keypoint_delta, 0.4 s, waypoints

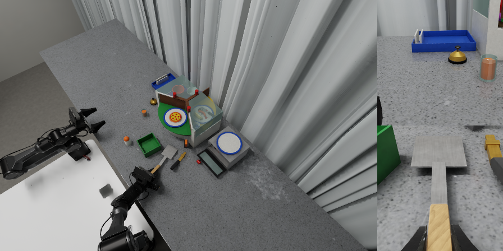R -167 1035 395, 45 43 78, 86 3 -51, 14. L -479 972 679, 80 6 60, 60 0 -80, 100. Camera 1065, 0 84 54, 100 0 0

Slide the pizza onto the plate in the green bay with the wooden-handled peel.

R496514509514499492491496506
